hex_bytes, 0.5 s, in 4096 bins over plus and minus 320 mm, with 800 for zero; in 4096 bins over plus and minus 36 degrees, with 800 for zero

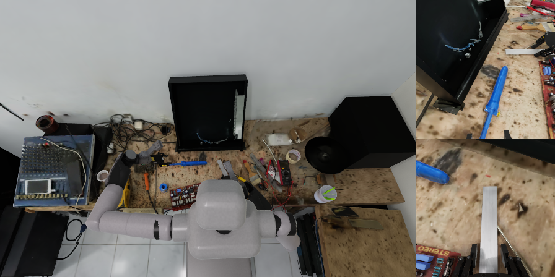R 96 1333 479, -25 75 61, 92 0 38, 36. L -268 1215 538, 63 72 30, 43 0 -90, 49. Camera 1345, -1 87 49, 100 2 0

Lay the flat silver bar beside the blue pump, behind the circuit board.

7FC80080280282A802FFF8008008008008008004A7
